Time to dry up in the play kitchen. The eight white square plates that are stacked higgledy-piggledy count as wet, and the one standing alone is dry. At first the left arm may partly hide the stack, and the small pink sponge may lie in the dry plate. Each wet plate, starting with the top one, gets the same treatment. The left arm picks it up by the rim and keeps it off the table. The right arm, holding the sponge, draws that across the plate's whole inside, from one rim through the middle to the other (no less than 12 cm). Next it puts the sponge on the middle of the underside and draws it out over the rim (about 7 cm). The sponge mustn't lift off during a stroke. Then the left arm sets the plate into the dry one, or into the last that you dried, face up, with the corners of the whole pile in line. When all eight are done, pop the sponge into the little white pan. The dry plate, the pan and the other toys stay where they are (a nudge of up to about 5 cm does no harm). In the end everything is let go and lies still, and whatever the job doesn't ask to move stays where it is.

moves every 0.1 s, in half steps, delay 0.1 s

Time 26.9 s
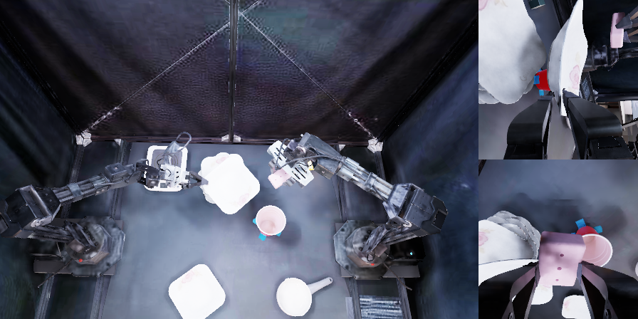C565 R531750350484599499433490574036 L477763352590544503542415468008

R457484457507452500490 L522468486523516502494
R451502462507452497490 L516476499513508499494
R450512464507454497490 L511482505507502497494
R447514464507454497490 L509484511
R447512464507454500490 L509486511
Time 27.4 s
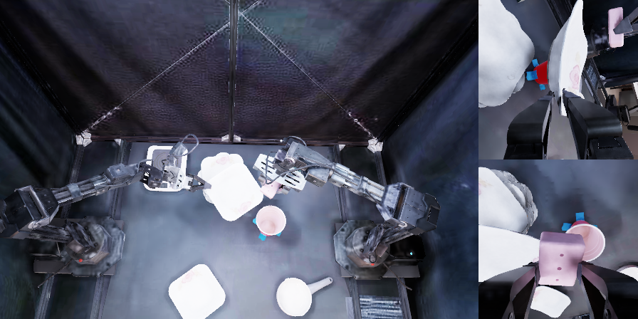C565 R523750341486599498411489545036 L479760349589545499540420455008

R443512466507456500490 L509486511
R440514471507460500490 L508486513
R456506478504474501490 L506490509
R459504488503486502490 L503494507
R459504495503492502490 L502500504
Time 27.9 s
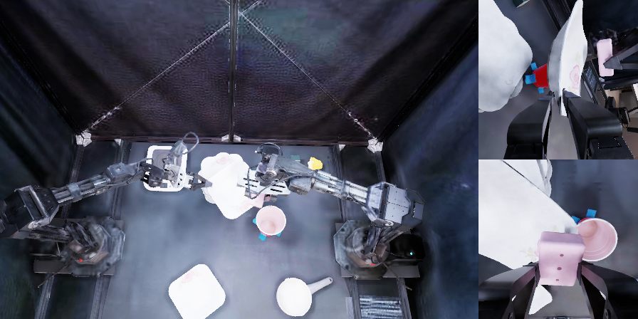C565 R513753335489599498402489519036 L480758350590544500539420454008

R456504495503492502490
R460502493502492504490
R472498494502494504490
R476498495
R476496495
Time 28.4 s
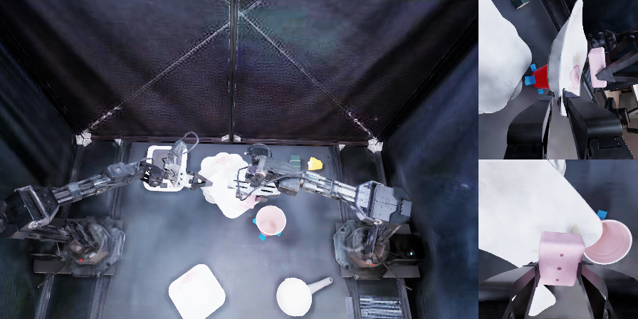C565 R507756336489599498402489515036 L480758350590544500539420454008

R475496494
R476496495
R476496495
R479494495
R485492494
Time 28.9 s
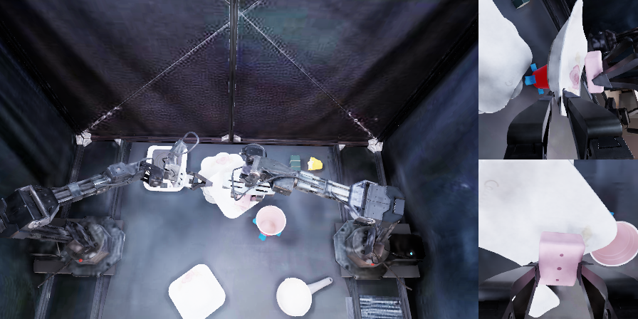C565 R503757336488599498402489515036 L480758350590544500539420454008

R489492492
R493490493
R493490493
R493490493
R493490493
R495492494
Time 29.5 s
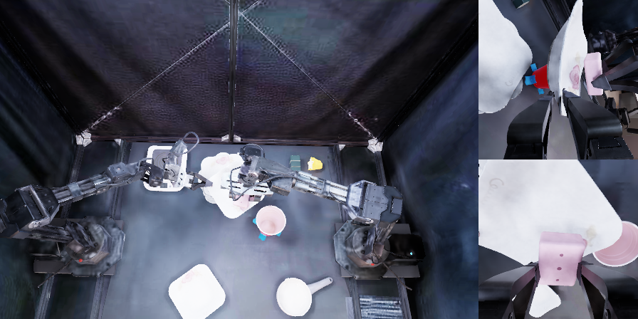C565 R502757336488599499402488514036 L480758350590544500539420454008

R498496496
hold
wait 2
R484510478487500501490
R467522454476500500490
R467526456476500500490
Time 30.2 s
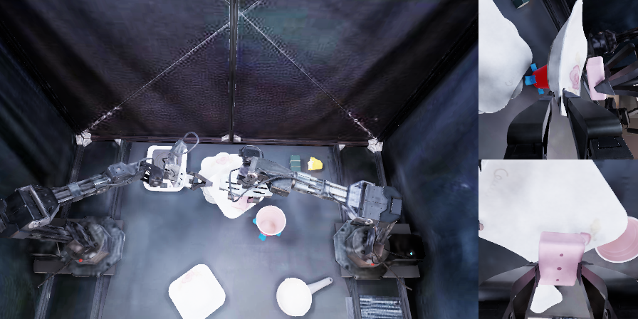C565 R500757333487599495402488514036 L480758350590544500539420454008

R467532454481498499490
R465536450484498501490
R471536464489498505490
R481532481494498505490
R496528509500498507490
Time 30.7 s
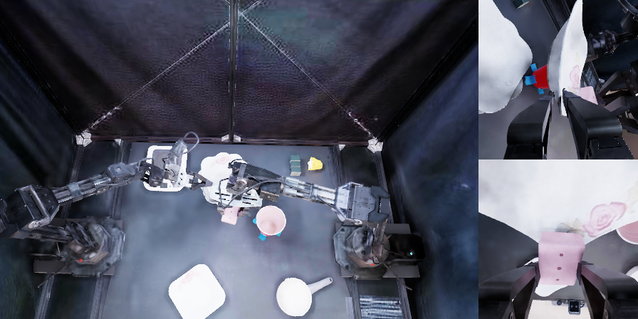C565 R493762324485597484402487515036 L480758350590544500539420454008

R507526527504496508490
R515516548510496507490
R516502563515500506490
R518502575524502505490
R517504579530504502490
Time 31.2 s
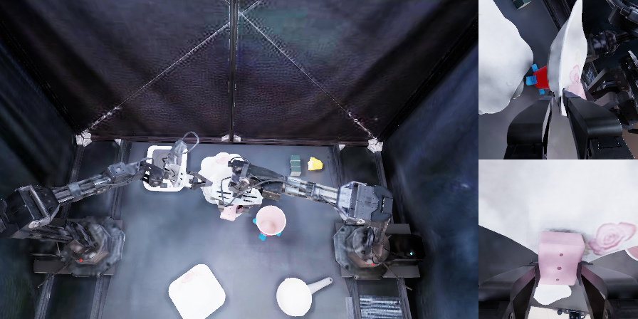C565 R493765330479597489402480511036 L480758350590544501540421454008

R518504585538506503490 L501498496
R518504585540508502490 L501498496
R520498579543510502490 L501498496
R520494571543508502490
R522484565543508499490
